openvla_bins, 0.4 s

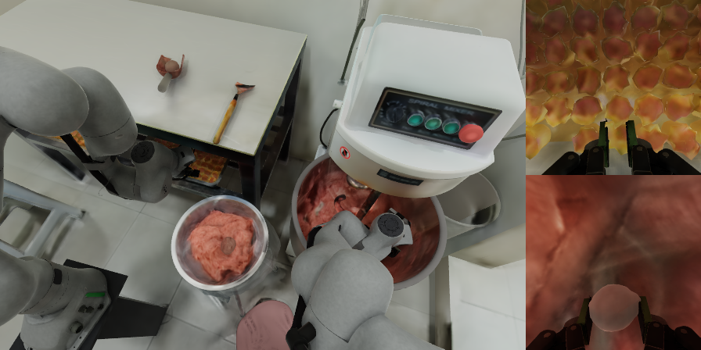R 451 272 1008, 28 38 88, 67 58 -46, 50. L -293 -6 1031, 11 16 98, 96 25 -15, 21. Camera 1353, 0 -52 -85

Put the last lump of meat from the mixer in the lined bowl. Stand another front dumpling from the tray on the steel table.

126 126 122 128 128 128 144 129 125 120 129 128 126 62
